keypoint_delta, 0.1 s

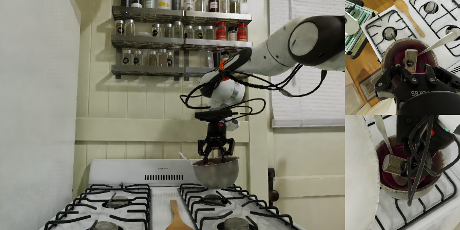R 151 103 822, -16 89 -42, -88 6 47, 59. Camera 209, 0 -9 100, 100 0 0

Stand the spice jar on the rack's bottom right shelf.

R496507500495502504501499496
